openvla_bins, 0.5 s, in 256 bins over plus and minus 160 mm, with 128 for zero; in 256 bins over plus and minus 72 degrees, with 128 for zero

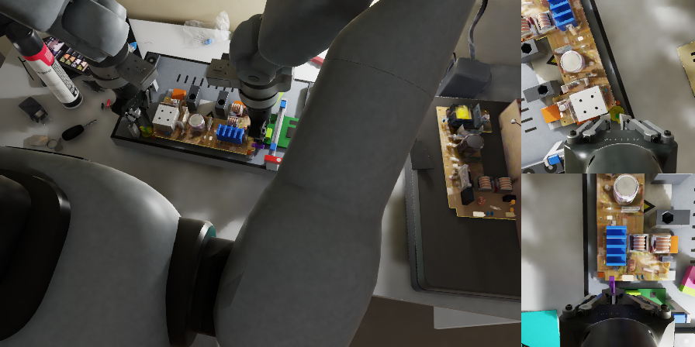R -3 -71 877, 0 40 92, 22 -89 39, 5. L -255 -113 877, 2 39 92, -53 79 -32, 16. Camera 865, 0 -40 -92

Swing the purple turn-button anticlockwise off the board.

128 128 128 128 128 128 0 128 129 128 129 167 220 31
